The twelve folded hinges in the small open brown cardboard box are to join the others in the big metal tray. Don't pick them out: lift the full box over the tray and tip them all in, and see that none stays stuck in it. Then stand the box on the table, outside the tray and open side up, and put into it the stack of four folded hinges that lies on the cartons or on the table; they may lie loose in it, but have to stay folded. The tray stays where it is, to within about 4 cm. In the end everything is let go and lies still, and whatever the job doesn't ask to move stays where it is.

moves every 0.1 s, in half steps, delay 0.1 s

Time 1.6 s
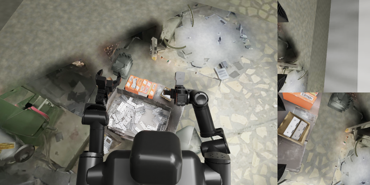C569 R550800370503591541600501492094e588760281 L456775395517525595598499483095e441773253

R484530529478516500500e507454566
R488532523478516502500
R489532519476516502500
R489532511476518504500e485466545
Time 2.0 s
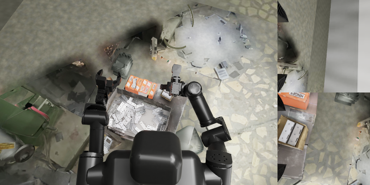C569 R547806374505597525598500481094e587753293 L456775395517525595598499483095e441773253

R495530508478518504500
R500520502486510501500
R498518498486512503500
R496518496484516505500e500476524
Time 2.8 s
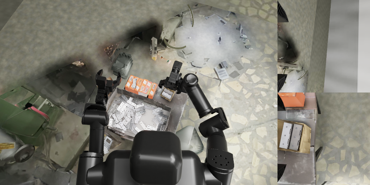C569 R546814375501600502592500462094e584744303 L456775395517525595598499483095e441773253

R500510498484516507500e496472522
R498510498481520509500e494466528
R510510501484518505500
R504510500486516505500
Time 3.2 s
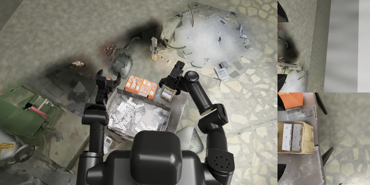C569 R545815374495600492588500452094e582741306 L456775395517525595598499483095e441773253

R498504498492508503500
hold
hold
hold
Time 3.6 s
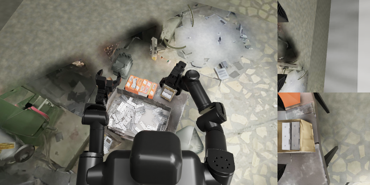C569 R546816374494599488585499448094e579739308 L456775395517525595598499483095e441773253

hold
R498508502500502502500
R500518502498502502500
R502528500496502502500
R502530498
R504530496e491486511
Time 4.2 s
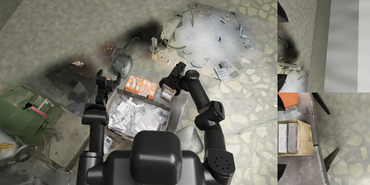C569 R545821375491599487584501446094e577737309 L456775395517525595598499483095e441773253

R502530496e493488509
R510528495
R506528494
R502522496
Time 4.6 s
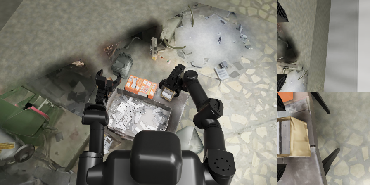C569 R545825374491599487584501446094e575735311 L456775395517525595598499483095e441773253

R502518496
R504510498500500498460
R504504498500500498460
R504502498500500500460
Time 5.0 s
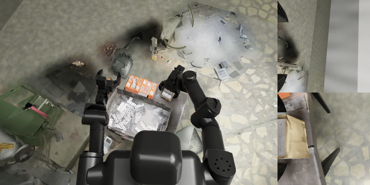C569 R545828374491599487584500446083e572734312 L456775395517525595598499483095e441773253

R502502498500500500460
R502502498500500500460
R502502498500500500460
R502486498
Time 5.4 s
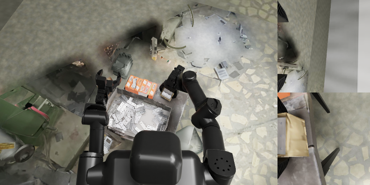C569 R545828374492599487584500446075e573735311 L456775395517525595598499483095e441773253

R502470498e541510489
R496444502508492499490
R494428500514484493490
R488416499518480493490
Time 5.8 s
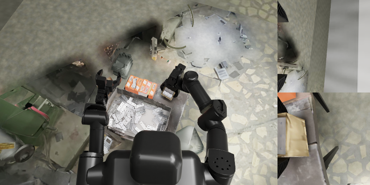C569 R546821373494599489586499448075e582737309 L456775395517525595598499483095e441773253

R484410497520476493490
R488422499520480495490e554478494
R490438499518484495490e546470501
R500466500510490495490
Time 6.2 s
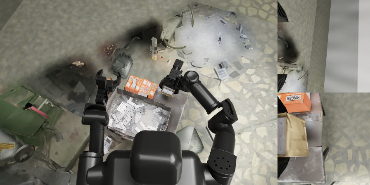C569 R544805373500600501592500460075e592736306 L456775395517525595598499483095e441773253

R496488500
hold
hold
hold
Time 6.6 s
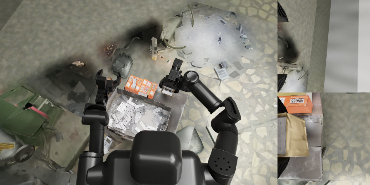C569 R543802372501600503593500463075e595734306 L456775395517525595598499483095e441773253

hold
R492492495506492498490
R483488489510484495490
R467482480516474495490
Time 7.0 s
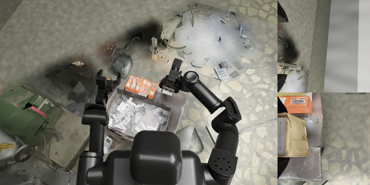C569 R542801372502600507595500467075e596734305 L456775395517525595598499483095e441773253

R458478475522468494490e526478500
R445478466522468496490e526474502
R443478462524468494490
R460488475514480497490
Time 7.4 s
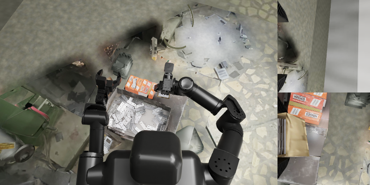C569 R533797367503597523599499488075e600731305 L456775395517525595598499483095e441773253

R458494473512480501490
R448496470520474501490e506490502
R433498457522466500490e504492502
R439498458522466500490
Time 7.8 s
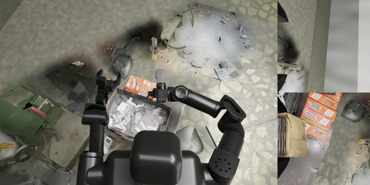C569 R524796362499594534600500503075e600731304 L456775395517525595598499483095e441773253

R443500464522468502490
R445504462520468505490
R451508463520468505490
R454510467521468507490
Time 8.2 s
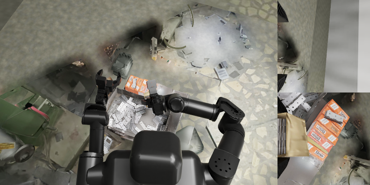C569 R513796355488587547597500526075e601733303 L456775395517525595598499483095e441773253

R458514469521468509490
R462516471521468509490
R466518472519468509490
R468518474519468511490
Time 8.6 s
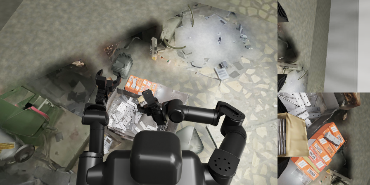C569 R504798350471578556588499547075e604735300 L456775395517525595598499483095e441773253

R472516478517470513490
R474516478515470513490
R477512482517470515490
R481510483517470517490
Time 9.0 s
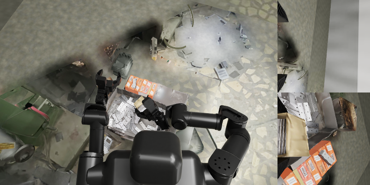C569 R498801347451567556575499566075e608736296 L456775395517525595598499483095e441773253

R485510485515470517490
R487512489513470517490
R489510491511470517490
R491508493511472517490
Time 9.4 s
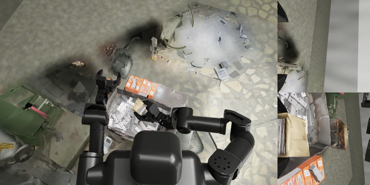C569 R494803344431553549557500582075e612736292 L456775395517525595598499483095e441773253

R496506496511478515490e507516479
R498506498507482514490e503518482
R498500502507490518490
R500494506512498523490
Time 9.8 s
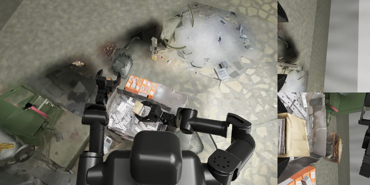C569 R493804342418542540544500590075e613739289 L456775395517525595598499483095e441773253

R498498500512502525490
R498500498510502523490
R498492500510500523490
R498486502512500523490
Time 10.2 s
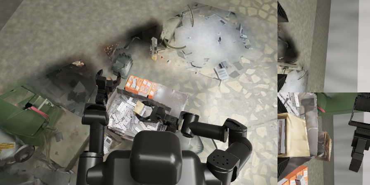C569 R493803342413525542543500590075e611745285 L456775395517525595598499483095e441773253

R500476500512500523490
R500468498512500525490
R500454500512502525490
R500450500510502523490
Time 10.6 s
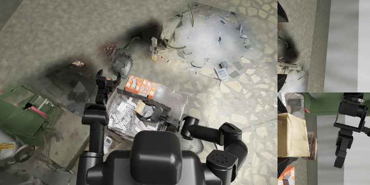C569 R493796343410505543543499590075e608750282 L456775395517525595598499483095e441773253

R500470500505500514490
R500496500e497510488
Re499508490
hold
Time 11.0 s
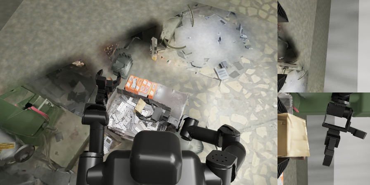C569 R493791343410496543543500590075e606752280 L456775395517525595598499483095e441773253

hold
hold
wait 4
R508500505495500490490
R519500513493500482490
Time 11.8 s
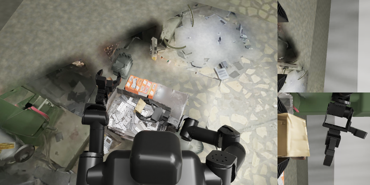C569 R493792343410498544544500590075e607751280 L456775395517525595598499483095e441773253

R534490524490498475490
R540490527486498469490
R551486535486498469490
R555486536488498473490
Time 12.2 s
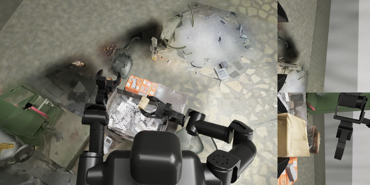C569 R501793348412520543543500590075e616741282 L456775395517525595598499483095e441773253

R544490529493498480490
R544492531491498481490
R551496535488498475490
R547490537492500478490
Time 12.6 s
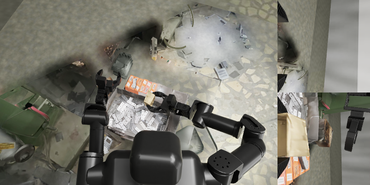C569 R513794355417542538542500591075e623730285 L456775395517525595598499483095e441773253

R545488535492500478490e510472505
R553498534488498473490e507470510
R540490533493500480490
R538500533492500478490
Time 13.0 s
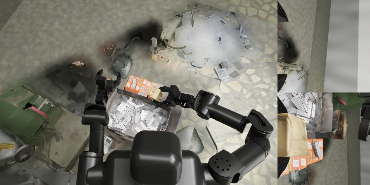C569 R522793362425556535542499591075e624724287 L456775395517525595598499483095e441773253

R553520534486500469490
R534506530493500480490
R526514524493500480490
R536540522486500471490
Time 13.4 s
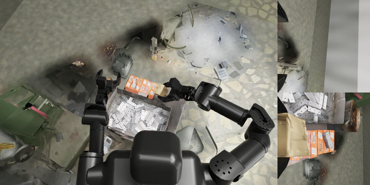C569 R529796367435570530541499591075e622720292 L456775395517525595598499483095e441773253

R538542527486498467490
R536542526486498465490
R529544520486500465490
R521544519486500465490e437502548
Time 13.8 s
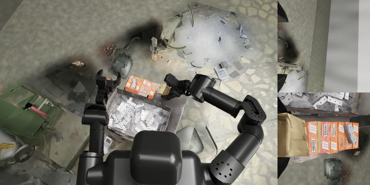C569 R536805371453586521540500591075e614718301 L456775395517525595598499483095e441773253

R519546513486498465490
R511542509486498465490
R508540505486500465490
R506538504486500465490
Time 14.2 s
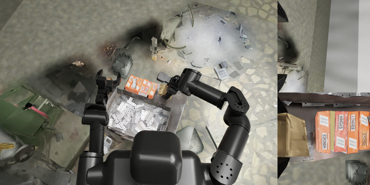C569 R539816373479597509539500592075e596718312 L456775395517525595598499483095e441773253

R508536501485500463490
R508532503485498463490
R504518504492500478490
R510514505494500478490
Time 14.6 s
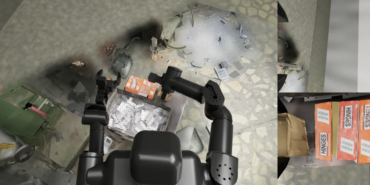C569 R539822373501600500538500593075e576719318 L456775395517525595598499483095e441773253

R514518503490500473490
R500514500492498478490
R508512505497502490490
R510514503
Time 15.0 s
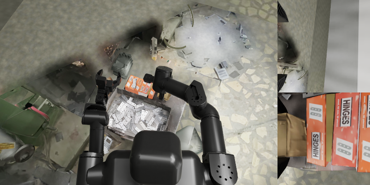C569 R540825373514599494538500592075e563721318 L456775395517525595598499483095e441773253

R502514500
R500512500e497520492
R502512500e497520492
R498514494
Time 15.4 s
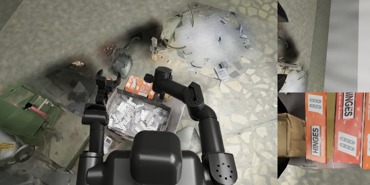C569 R540827373514599495538500592075e562723317 L456775395517525595598499483095e441773253

R502508498
hold
hold
hold
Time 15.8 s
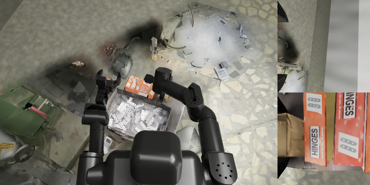C569 R541828373514599494539500592075e561724317 L456775395517525595598499483095e441773253

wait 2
R500502500500498500516
R500502500500498498516
R500502498500500498514
R500500500500500500508
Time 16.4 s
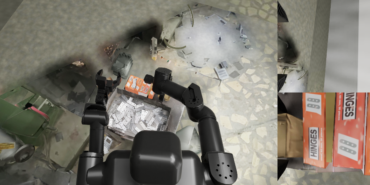C569 R540828373515599494538500593086e561724316 L456775395517525595598499483095e441773253

hold
hold
hold
hold
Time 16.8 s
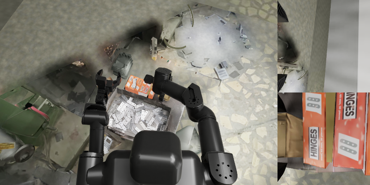C569 R541828373515599494538500593091e562724317 L456775395517525595598499483095e441773253

R498478502
R496458502
R502438502502502502500 L508506499496500500500e472494504
R510430495502502504500 L516510499492498501500e467494508
R512438497 L520508499494500502500
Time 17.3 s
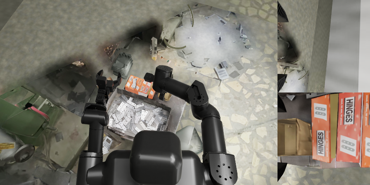C569 R541820372514599494539500592091e567719318 L456776395516527595599499484095e439773254

R523450486505500508500 L536512497490500503494
R540458475507502512500 L546524495484498503493
R535472482505502508500 L540510497490500501494e487496521
R525478480503500510500 L540512497490500501492e486494523
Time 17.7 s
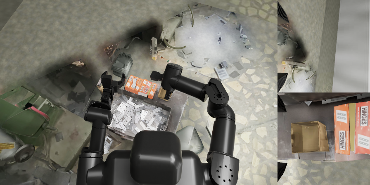C569 R548810369508600498541499591091e586714317 L464780394515536592599498485089e440772257

R536478471505500514500 L544524497484498505495
R560476472507504514500 L564530496482498503493
R548478467505504514500 L560526496482498503494
R542480471505502514500 L554524496482498501492e517494539
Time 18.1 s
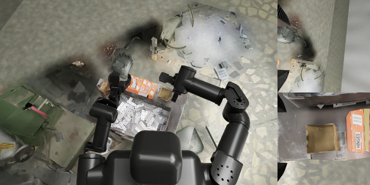C569 R557806363499600501542499591091e603712310 L473786393511548587599500487082e443772263

R540482473507502514500 L550520497482498501494e511490541
R538484475507504514500 L540522497482498503492
R536486475507504514500e561480452 L544520499482498501494
R533486480507502514500e555478452 L540522499482498501492
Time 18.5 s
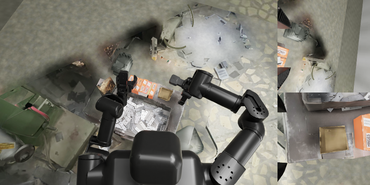C569 R565802359488599506545499589091e617711300 L481791392508559580599500490074e448770270

R535486482507502512500 L534522500482498501494e519486541
R531488482507504512500 L528522498482498501492e509484541
R527490482507504512500 L518522501482498503494
R515494489503502508500 L512512501488498501500
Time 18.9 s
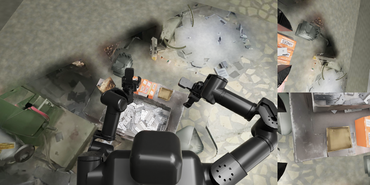C569 R571800356481598511546499589091e626708292 L487796391507568573600500491067e452768276

R513496491503502508500 L508512501488498501494
R514494493507502510500 L504516500486496501495e500486530
R516496493504502506500 L504510502490498501500e492488527
R510496493504502506500 L498510504490498503494
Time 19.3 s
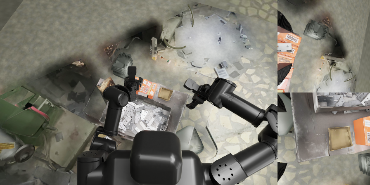C569 R574799354475596514548499588091e631707285 L489799391505575566600499493061e455766281

R508496493505502510500 L502512502488498503495
R514498493505502508500 L506508502488498499500
R510498493505502508500 L502508502486496501494
R508496493507502512500 L500510502482496501495
